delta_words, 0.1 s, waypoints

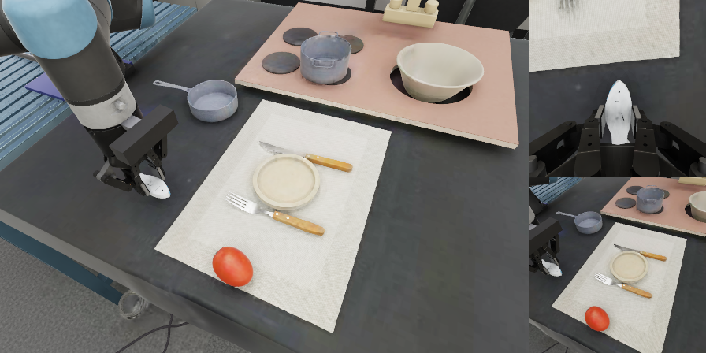R -226 407 315, 0 100 0, -52 0 -85, 29. Camera 466, -4 79 61, 100 5 0

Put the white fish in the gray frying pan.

R up 3 near 1 tipaway 0 close 29
